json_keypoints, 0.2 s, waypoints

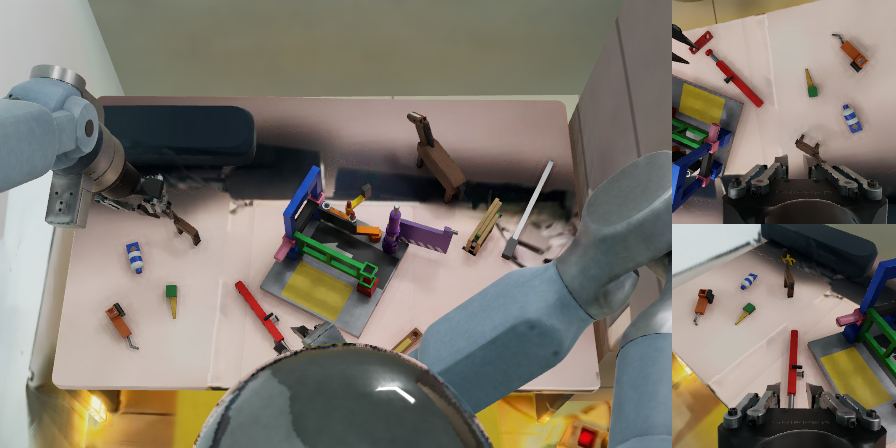R 384 35 75, 57 35 -74, 55 -83 2, 28. L 548 184 165, 9 -25 -96, 27 94 -21, 18. Camera 5 8 1215, 43 -5 -90, -11 -99 0
{"right": {"points": [315.5, -7.2, 164.1, 370.5, 55.0, 74.2, 396.8, 15.1, 75.3]}, "left": {"points": [536.6, 214.0, 280.5, 552.7, 202.3, 160.7, 542.3, 166.6, 168.8]}}

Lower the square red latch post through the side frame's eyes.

{"right": {"points": [308.7, -11.6, 147.3, 367.1, 51.3, 60.1, 392.3, 10.7, 60.7]}, "left": {"points": [536.6, 213.7, 280.6, 552.9, 202.7, 160.6, 542.1, 165.9, 169.0]}}
